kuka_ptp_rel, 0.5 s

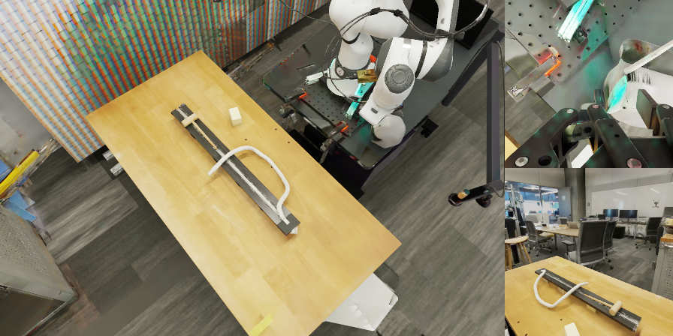R joints 26 -26 26 -161 22 115 -16, 128 222 227, -37 -16 -92, -73 65 19, 38. Camera 921 496 1218, -30 -35 -89, -76 65 0

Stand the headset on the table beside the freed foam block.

PTP_REL {A1 0.20, A2 1.21, A3 0.60, A4 -1.33, A5 1.00, A6 2.46, A7 -0.44}
GRIP(37.6)
